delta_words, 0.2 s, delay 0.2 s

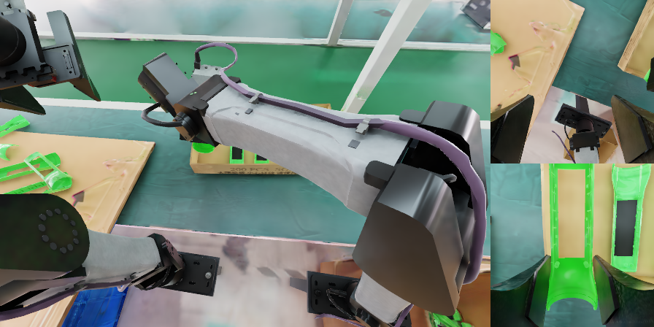R -110 406 307, -11 73 68, 99 17 -2, 46. L -308 237 253, -14 90 42, 95 0 31, 87. Camera 549, -2 88 47, 100 2 0

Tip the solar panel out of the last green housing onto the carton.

R right 2 down 9 away 17 tipaway 4 cw 2 tipright 3 close 46 L right 0
